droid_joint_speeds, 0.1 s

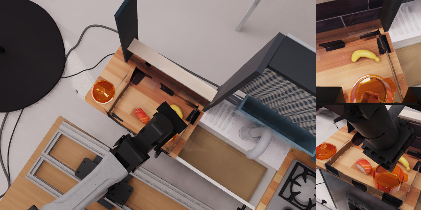R joints -16 63 37 -30 0 0, 235 -69 75, 53 -16 -83, -29 -96 0, 28. Camera 196 -83 953, 13 7 -99, 53 -85 1

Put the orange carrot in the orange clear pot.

[-0.02, 0.31, -0.22, 0.53, -0.02, -0.02, 0.72]
